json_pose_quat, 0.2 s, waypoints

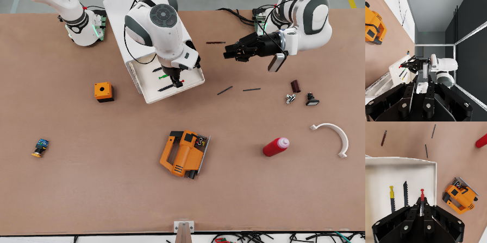R 420 -17 231, -3 5 -100, 93 37 -1, 11. L 387 172 379, 19 -98 0, 1 0 100, 30. Camera 868 15 1010, -34 -1 -94, 1 100 -1
{"right": {"position": [0.420, -0.017, 0.231], "rotation": [0.027, -0.559, -0.828, -0.015], "gripper": 0.011}, "left": {"position": [0.387, 0.172, 0.379], "rotation": [0.703, 0.705, 0.070, 0.066], "gripper": 0.030}}

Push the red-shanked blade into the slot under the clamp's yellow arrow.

{"right": {"position": [0.418, -0.024, 0.246], "rotation": [0.026, -0.560, -0.828, -0.005], "gripper": 0.000}}
